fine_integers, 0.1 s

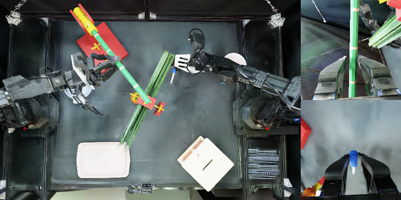R 198 -125 71, 18 43 -88, -7 -89 -45, 16. L 146 84 357, 25 -97 6, -28 -14 -95, 21. Camera -6 4 1005, 6 -2 -100, 0 -100 2
19842,-12467,7094,-26711,1553,-2226,1643,14618,8434,35727,5881,-20373,22615,2075

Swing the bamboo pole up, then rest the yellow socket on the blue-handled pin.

23655,-9864,8317,-25324,2669,-3270,0,15363,9197,38639,6360,-19217,22999,1927
